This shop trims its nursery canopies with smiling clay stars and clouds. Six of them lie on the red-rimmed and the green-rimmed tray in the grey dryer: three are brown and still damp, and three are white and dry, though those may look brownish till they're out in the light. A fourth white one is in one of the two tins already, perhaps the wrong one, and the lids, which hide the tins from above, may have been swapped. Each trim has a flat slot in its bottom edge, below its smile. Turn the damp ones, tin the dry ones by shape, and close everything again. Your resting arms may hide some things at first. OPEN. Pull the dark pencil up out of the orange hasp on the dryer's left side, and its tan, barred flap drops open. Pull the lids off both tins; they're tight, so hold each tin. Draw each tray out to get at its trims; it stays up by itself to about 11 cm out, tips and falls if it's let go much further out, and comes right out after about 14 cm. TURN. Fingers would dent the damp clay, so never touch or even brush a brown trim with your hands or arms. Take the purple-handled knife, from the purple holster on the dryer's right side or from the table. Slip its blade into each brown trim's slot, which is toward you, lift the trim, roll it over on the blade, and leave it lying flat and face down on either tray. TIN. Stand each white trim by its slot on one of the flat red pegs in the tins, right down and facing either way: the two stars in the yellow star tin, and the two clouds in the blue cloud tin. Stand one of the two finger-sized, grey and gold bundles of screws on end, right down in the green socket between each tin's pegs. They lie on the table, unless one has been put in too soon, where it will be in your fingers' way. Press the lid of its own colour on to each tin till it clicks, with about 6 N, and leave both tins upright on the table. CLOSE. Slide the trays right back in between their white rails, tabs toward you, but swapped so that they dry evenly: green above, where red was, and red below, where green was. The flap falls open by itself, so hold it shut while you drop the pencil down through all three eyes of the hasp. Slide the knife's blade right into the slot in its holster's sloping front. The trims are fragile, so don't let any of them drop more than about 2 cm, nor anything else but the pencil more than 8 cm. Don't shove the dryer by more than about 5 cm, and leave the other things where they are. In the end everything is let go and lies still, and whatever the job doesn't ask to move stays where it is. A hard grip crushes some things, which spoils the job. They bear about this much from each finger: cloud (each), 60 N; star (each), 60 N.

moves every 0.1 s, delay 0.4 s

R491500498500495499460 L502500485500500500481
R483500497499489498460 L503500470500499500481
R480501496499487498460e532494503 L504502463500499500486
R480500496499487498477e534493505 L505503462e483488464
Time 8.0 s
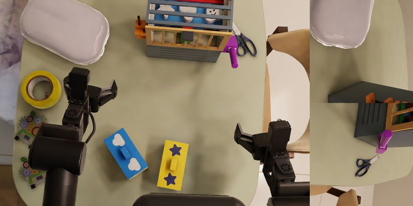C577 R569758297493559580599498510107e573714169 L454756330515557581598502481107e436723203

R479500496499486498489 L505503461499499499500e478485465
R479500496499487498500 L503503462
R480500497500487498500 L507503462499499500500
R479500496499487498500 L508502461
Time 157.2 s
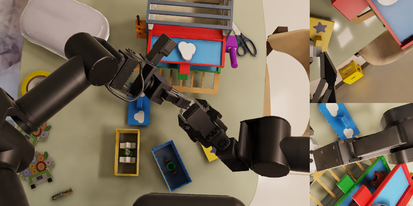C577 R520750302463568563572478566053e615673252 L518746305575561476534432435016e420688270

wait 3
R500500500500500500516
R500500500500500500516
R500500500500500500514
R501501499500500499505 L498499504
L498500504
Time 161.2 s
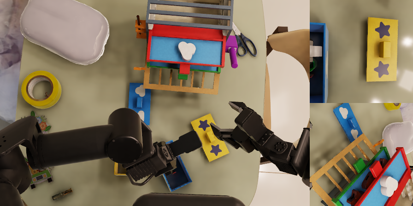C577 R540743297448563557567489573068e632662228 L507770271529595514541500409016e418699259

hold
hold
hold
hold
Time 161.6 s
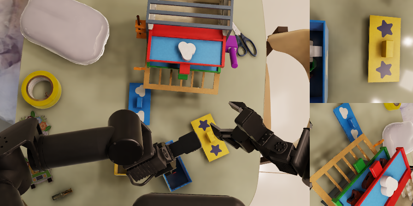C577 R540743297448563557567489573068e632662228 L507772270529595513541500409016e418700259

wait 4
L500502499500500501490
L499505497
L499505497
L499504499
L499504501
L499505501
L499505500
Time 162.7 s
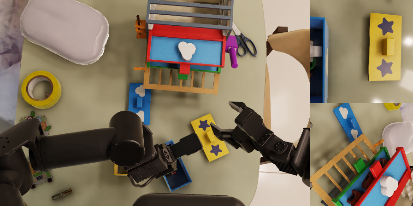C577 R540743297448563557567489573068e632662228 L508773269528595513541500409016e418700258

L500505500
L499507500
L498506500
L496506499
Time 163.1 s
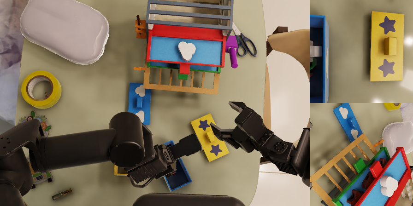C577 R540743297448563557567489573068e632662228 L508774269528595513541500409016e419701258

L496506499
L496506499
L495506499
L495506499
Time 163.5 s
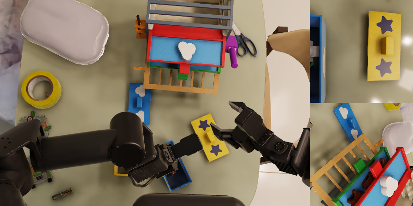C577 R540743297448563557567489573068e632662228 L509774270529595513541500409016e419701258

L495506499
L495506499
L495506499
L495506499
L495506499
L495506499
L495506499
L496493500
L496480500
L499485503
L500498506
L498507502
L498506501
L498504500
L499502501
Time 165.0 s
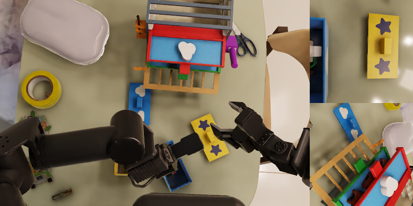C577 R540743297448563557567489573068e632662228 L508770269528595513541500409016e419700259

hold
hold
hold
L498503500
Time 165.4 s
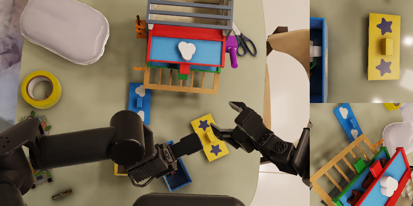C577 R540743297448563557567489573068e632662228 L508772270528595513541500409016e419700259

L497505500501499499490
L498506500
L499505498
L500504499
L500505500
L500505500
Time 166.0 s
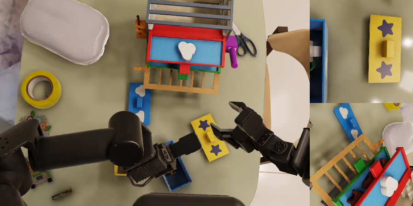C577 R540743297448563557567489573068e632662228 L507774270529595514542501409016e418700258

L500505499
L499503499
hold
hold
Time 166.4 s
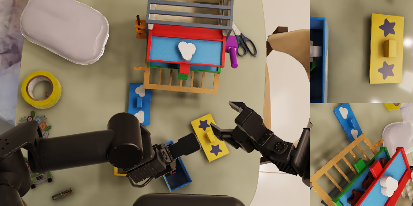C577 R540743297448563557567489573068e632662228 L507775270529595514542501409016e418701257

hold
L500505500
L500508500
L500508500
L500507500
L501507500
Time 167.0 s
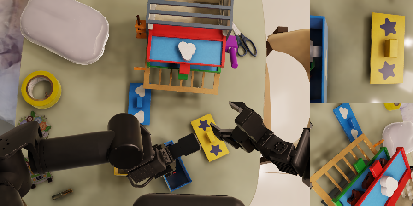C577 R540743297448563557567489573068e632662228 L507776270529595514542501409016e418701257

L501507500
L501505500
L501502500500500500514
L501501500500500500513
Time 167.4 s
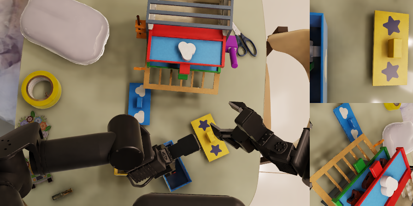C577 R540743297448563557567489573068e632662228 L507779270529595514542501409016e418701257

L500501500500500500511
hold
hold
hold
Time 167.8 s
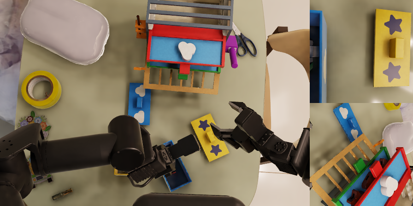C577 R540743297448563557567489573068e632662228 L507781270529595514542501409021e418702257

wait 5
R496497507499494495500 L500485500
R491495514498488490500 L501470500
R491490517501492494500 L502475503
R491490517502492494500 L501475504
R491494516499488490500 L499469501
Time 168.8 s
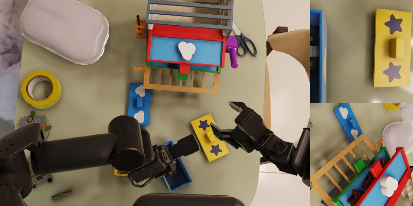C577 R540743297448565556566489575068e632662229 L507780269528595514542501409028e418702257

R491491516501491493500 L501475504
R492489517501491493500 L500490505
R491493516499488490500 L498499501
R487488524501486488500
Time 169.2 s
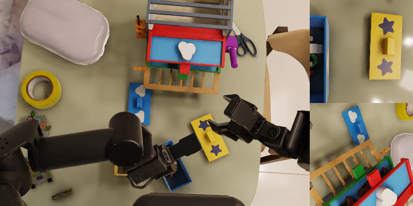C577 R538742301449572546553484583068e629660236 L508770269528595513542500409028e418700258

R487489523501485488500
R488489523500485488500
R489490522500486488500 Le499495505
R488491522500486488500e474489527 Le499495505
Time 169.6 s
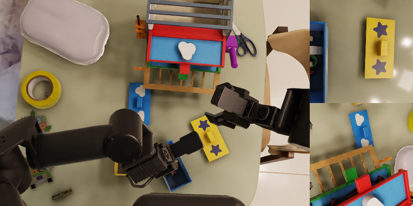C577 R534740307452579537536479591068e624656246 L508766270529595514542500409028e418699259

R488491521500485488500e472489525
R487490521500485489500
R488491521500486488500
R489492521499486487500
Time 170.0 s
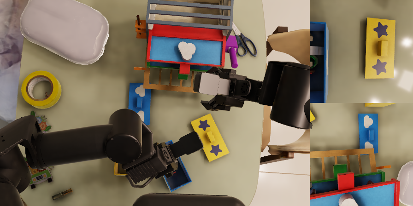C577 R530737315460588527512477596068e614650258 L508766270529595514542501409028e417699260

R489492521499485488500
R489491522500486488500
R490492521500486488500
R489492520500485488500
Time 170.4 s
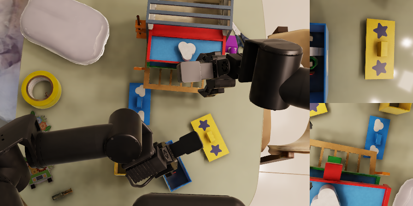C577 R526734322470594517488479597068e603645268 L508766270529595514542501409028e417698260

R491493520500486488500
R493495513500492492500
R494496512500493494500
R495497512499492493500e482506505
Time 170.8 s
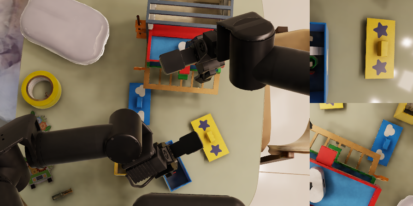C577 R521731330484598510464484592068e589640274 L508766270529595514542501409028e417698260

R494496512500492493500e482508505
R493499506500496497500
R495502503500498499500
R497505503
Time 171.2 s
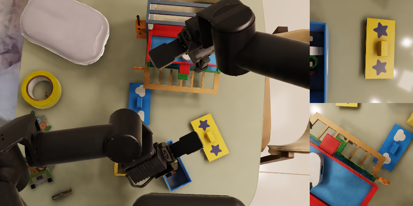C577 R519730335495600508450491586068e579638277 L508766270529595514542501409028e417698260

R497507503500498499500
R498508502
R498508502499498498500e497513501
R499506502e499513501
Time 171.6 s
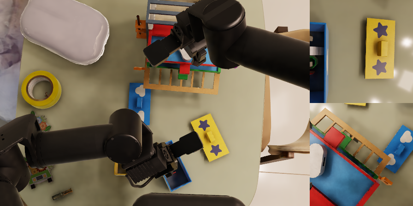C577 R518730338499600508445493583068e575641279 L508766270529595514542501409028e417698260

R496503499
R497500499
R498499500
hold
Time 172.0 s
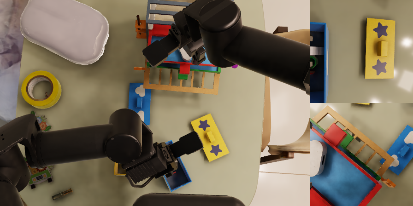C577 R518732339501600507443495582068e573644279 L508766270529595514542501409028e417698260

hold
R498503500
R497507501
R497506501
R499505500
R500506501e503510500
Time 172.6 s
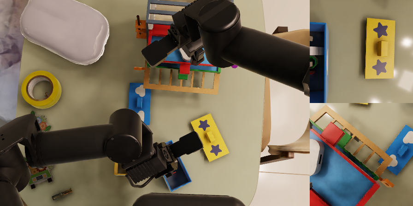C577 R517733339501600507443495582068e573645279 L508766270529595514542501409028e417698260

R500508501e504512500
R499509499
R500508500
R501505501
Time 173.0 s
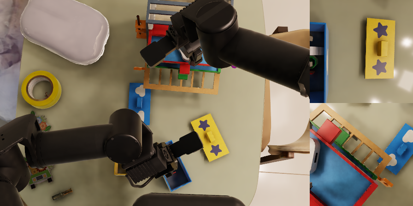C577 R516735339501600507443495582068e572647279 L508766270529595514542501409028e417698260

R500502500
hold
hold
R500500500501499500460
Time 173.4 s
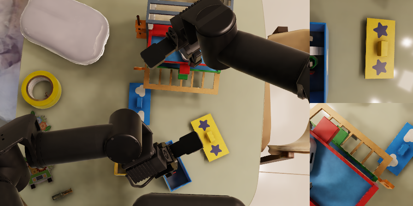C577 R517738340501600507443495582068e572650279 L508766270529595514542501409028e417698260

R500500500501499500460
R501500500500500500460
R501500501500500500460
R501500501500500500460
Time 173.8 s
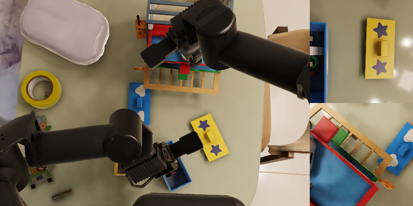C577 R516738340501600507443495582063e572651279 L508766270529595514542501409028e417698260

R500500500500500500460
hold
hold
hold
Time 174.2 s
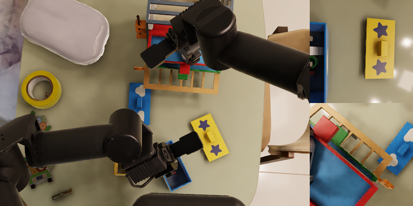C577 R516738340501600507442494582053e572650279 L508766270529595514542501409028e417698260

hold
R500491498499501501490
R500482496499502501490
R498483493495507505490
R495489490491511508490
R497496490489514508490
R497499490489514508490e508515498
R496500490490514509490e509517497
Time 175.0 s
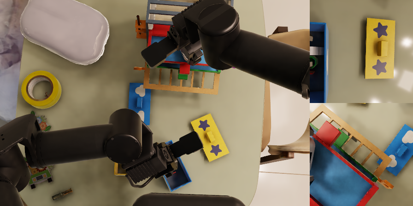C577 R517735338499600505445496583053e574649279 L508766270529595514542501409028e417698260

R495501489489514510490
R496500489489514509490
R497499490489514508490
R497499490489514508490
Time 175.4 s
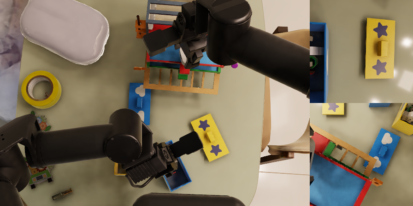C577 R516733334488599491462504592053e577651279 L508766270529595514542501409028e417698260

R497500490489514509490
R497500490489514509490
R498500491489514509490
R497500491489514509490
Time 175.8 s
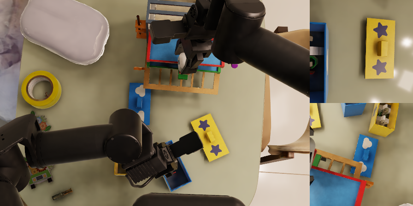C577 R514732329474594480480515597053e580656277 L508766270529595514542501409028e417698260

R498500490489514508490
R497500490489514508490
R496500490489514509490
R497501489489514509490e513520490
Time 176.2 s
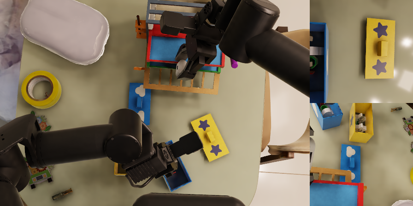C577 R513732325458586472496529596053e584660276 L508766270529595514542501409028e417698260

R498501489489514509490
R496501488489514509490 L500495503504497495500
R497502489489514509490 L499491505509493490500
R497502489489513509490 L496490503510491489500
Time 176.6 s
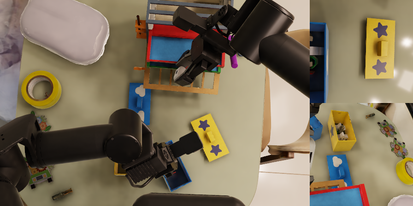C577 R512732321442576469511544589053e588665273 L508766270529595514542501409028e417698260

R498503489489513508490 L496491500509491489500
R497503489489514508490 L497490501510491488500
R497503489488514509490 L496491500510491488500
R498504489488514509490 L495493498509492489500
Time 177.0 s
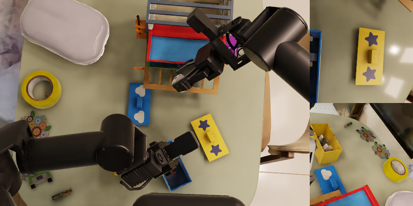C577 R511733317428563472521559578053e593673269 L508763272536590525548505412028e411698256

R499505489489514509490 L496493498508492489500
R499506489489513509490 L496492499508491489500
R499507489489514509490e508526475 L496493499509491489500
R498506489489514508490e507526473 L496494499509491489500
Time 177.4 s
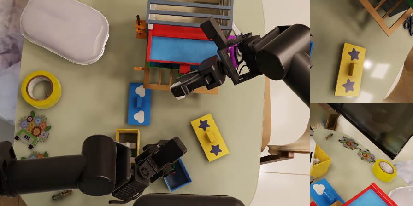C577 R509734313416550478528574562053e598680262 L507758275546577544560509421028e402698246

R498506488488514509490 L496495498509491490500
R498506489488514509490 L495495500509491490500
R499507489488514509490 L496495500509492489500
R499507488489514509490 L495495501509491489500
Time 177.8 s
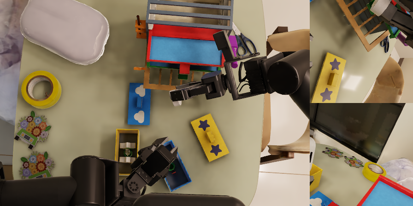C577 R509736309408537489529585544053e602689253 L507752278552560561571509430028e396698236

R499507488489513508490 L495495501509491490500
R499507487488513508490 L497494501509491489500
R499507488488514508490 L498494502509491489500
R499507488489513508490 L498495501509492490500
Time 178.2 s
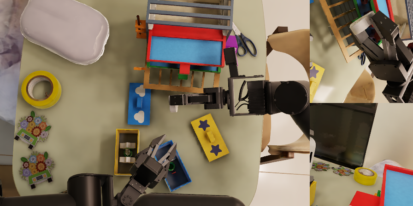C577 R508737305403524503524594524053e605697242 L505748279552540575581506441028e395700229

R499506489491510507490 L499496501508493492500
R500505492493509505490 L498497502506494493500
R500504493493508504490 L499496503505495493500
R499503492493508505490 L498496503506494493500
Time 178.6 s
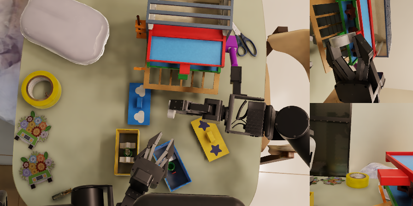C577 R507740301403515519516599504053e607703230 L504743281546520586588500453028e398704224

R499503493493509505490e496509477 L499495502507494493500
R500503494495506504490e496508482 L500498501504496496500
R500501497498503503490
hold
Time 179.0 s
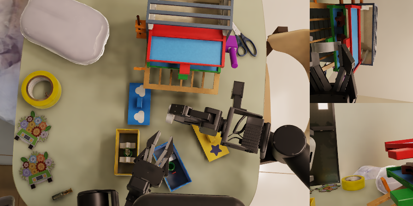C577 R507741298405510530508599492053e608706222 L503741282541507591591495460028e402708222

hold
hold
hold
hold
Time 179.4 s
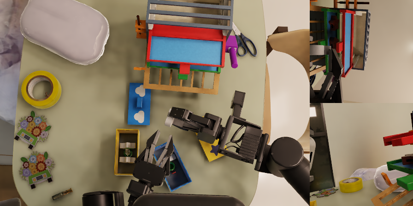C577 R507743297407508536503599486053e607708216 L503740283537501593593492463028e406711221

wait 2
L502499507500501499500
L503499513500502499500
L503498516501502499500
L503498513
L503499510
L504499508
L504500508
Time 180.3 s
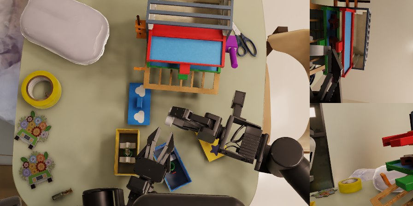C577 R507742297407507537503599487053e607708216 L504740285538500592592491462028e406711222

L504500508
L503500508
L502500507
L502500504500501501472
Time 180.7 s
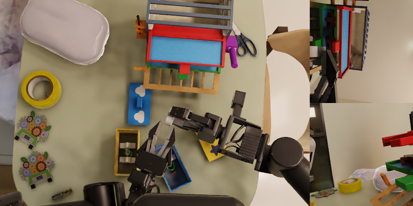C577 R507742297407507537503599487053e607708216 L505739289538499592592491462028e407711224

L501500502500501501472
L500500501500501500483
L500500501500500500485
L500499501500500500485
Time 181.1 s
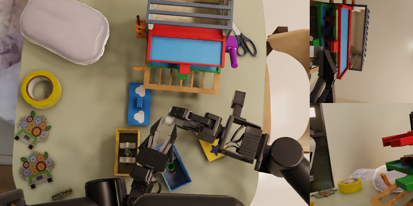C577 R507742297407507537503599487053e607708216 L506739291539499592592491461023e408712225

L500499500500500500485
L500500500
hold
hold
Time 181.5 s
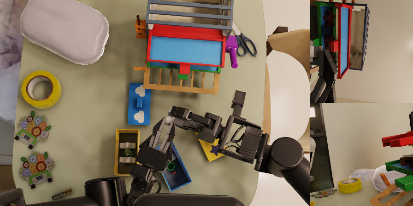C577 R507742297407507537503599487053e607708216 L506739292539500592592491461016e408712225

hold
R499500499500499500516
R499500499500499500516
R500500500500500500514
R501501501500500499505
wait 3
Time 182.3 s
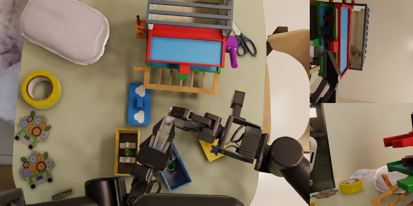C577 R506742297407507536503599487065e607708216 L506739292539500592592491461016e408712225

R514499495
R528498490501500499500
R536499489502500498500
R529500493507498493500 L502503494495504505490
R523501498512497488500 L503507488490508511490
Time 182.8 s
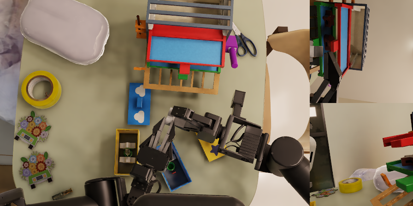C577 R507742296407507536503599487068e608707216 L506739292539500592592491461016e408711225

R519498502514496487500 L503505485489510513490
R517498503513496488500 L503504485489510512490
R517498505514497488500 L503503485489509512490
R517498504514497487500 L503503486490509512490
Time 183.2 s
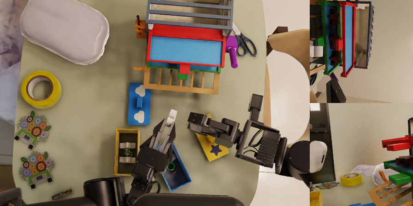C577 R519742293407512535510599494068e615701213 L507741290542507590591494458016e406710226

R517498503514496487500 L504503486490510512490
R516498503514496488500 L503504486490510512490
R516498505514496488500e507490497 L504503487490510512490
R516498504514496487500 L504502488490510512490
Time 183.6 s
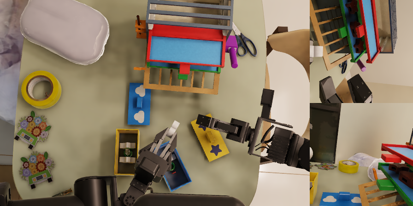C577 R526742294408522533528595514068e620696213 L508745284550531581585502447016e399703229

R516499503513496488500 L504501489490509512490
R516499502513496488500 L504501489491509511490e509501515
R516499503514496487500 L506501489491510511490e513504516
R516499502514496487500 L505502488490509511490
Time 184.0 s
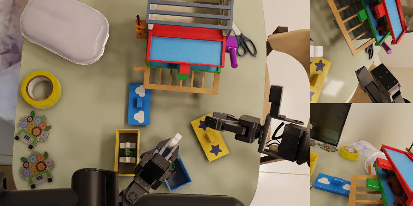C577 R532743295411532533543584534068e624690212 L509749277553553566576506435016e397700234

R516499502513496488500 L506501490491509511490
R516500502513496488500 L505503491491509512490
R516499502514496488500 L505504491491509512490
R516499502513496488500 L506504491490510512490
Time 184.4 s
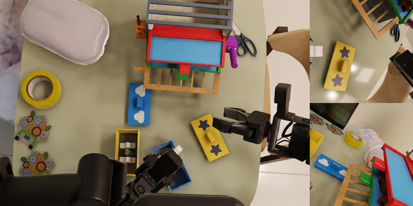C577 R539743296416542535554566552068e627685211 L509752270549572549565507424016e400700241

R516500502513496487500 L505505491490510512490
R516500503514496487500 L505506492491509512490
R514500501512497489500 L504517495494506508490
R512500500509497491500 L503524499498504504490
